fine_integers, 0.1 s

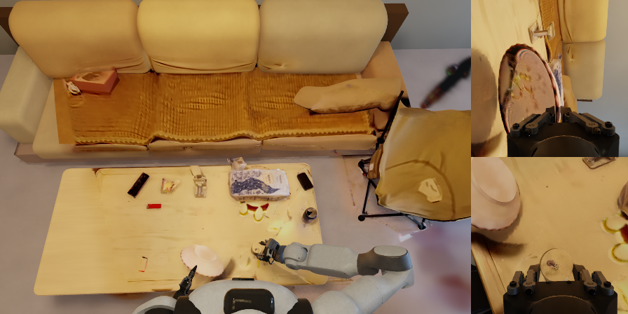R 283 -90 150, 24 44 -86, 89 -46 1, 50. L 189 197 195, 87 -42 -25, 23 -11 97, 10. Camera 66 31 1598, 44 -1 -90, 1 -100 1
28318,-8963,14950,-23955,-14531,-6488,4992,18883,19676,19454,16049,10158,7831,1003

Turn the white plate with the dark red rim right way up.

28303,-8969,14941,-23957,-14515,-6506,3974,19282,19633,21637,15944,10067,7900,0
